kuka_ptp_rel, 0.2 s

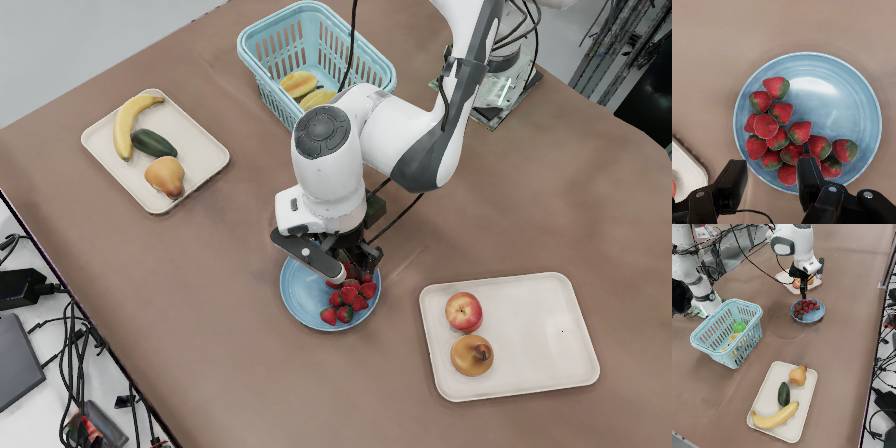R joints 13 20 0 -112 8 131 -3, 589 166 128, -3 11 -99, 21 -97 -11, 41. Camera 839 410 966, -31 -34 -89, -74 67 0

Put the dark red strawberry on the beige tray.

PTP_REL {A1 0.30, A2 0.67, A3 0.05, A4 0.49, A5 -0.11, A6 0.48, A7 0.07}
GRIP(40.4)
